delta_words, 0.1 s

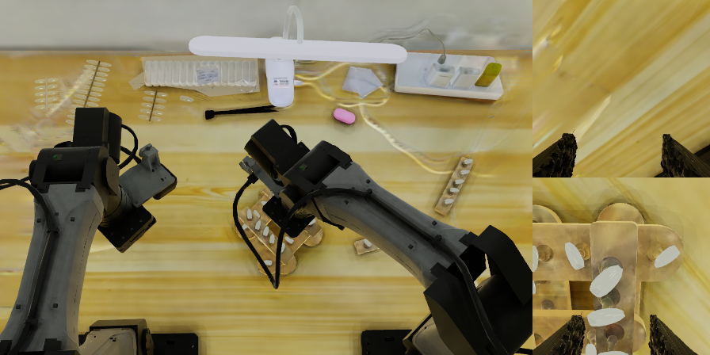R 45 898 223, -7 99 8, 69 -1 72, 42. L -216 856 192, 0 100 -1, 72 -1 -70, 54. Camera 967, 0 96 30, 100 0 0

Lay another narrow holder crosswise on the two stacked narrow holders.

R right 4 up 30 tipaway 0 open 1 L right 0 tipaway 0 open 1
